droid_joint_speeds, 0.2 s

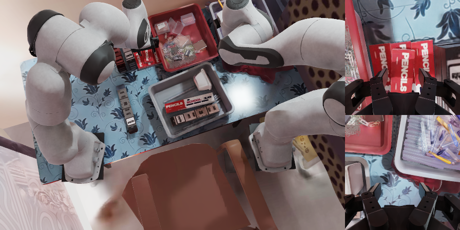R joints 19 -22 12 -158 -7 134 -31, 330 -249 194, 6 -17 -98, 35 -92 18, 66. L joints -65 23 30 -133 -31 151 118, 431 117 59, -2 -7 -100, -13 99 -7, 53. Camera -262 28 1201, 31 -1 -95, -6 -100 -1

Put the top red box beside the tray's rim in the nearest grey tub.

[0.00, 0.00, 0.00, 0.00, 0.00, 0.00, 0.00, 0.22, 0.05, 0.05, -0.07, 0.01, -0.09, 0.05, 0.06, 0.38]
